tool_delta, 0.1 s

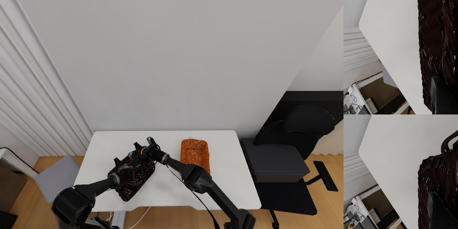R -206 911 517, -52 75 40, 52 66 -55, 12. L -275 872 405, -41 75 51, 52 65 -55, 14. Camera 1105, 1 73 68, 100 -1 0

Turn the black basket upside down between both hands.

R501481504520495506488 L503481501519495509486
